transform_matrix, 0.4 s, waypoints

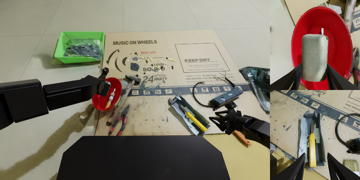R 402 -369 173, 56 36 -75, 54 -84 1, 43. L 562 209 166, 35 2 -94, -33 -93 -14, 46. Base. Camera 218 25 757, 50 0 -86, 0 -100 -1
right matrix: 0.625 0.542 0.562 0.402 0.409 -0.840 0.356 -0.369 0.665 0.007 -0.746 0.173; gripper: 0.043
left matrix: 0.876 -0.331 0.350 0.562 -0.359 -0.933 0.016 0.209 0.321 -0.140 -0.937 0.166; gripper: 0.046
base: 0.000 0.000 0.000

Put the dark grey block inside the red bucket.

right matrix: 0.623 0.539 0.567 0.402 0.405 -0.843 0.356 -0.368 0.669 0.008 -0.743 0.172; gripper: 0.044
left matrix: 0.884 -0.314 0.345 0.560 -0.348 -0.937 0.038 0.221 0.311 -0.153 -0.938 0.154; gripper: 0.034
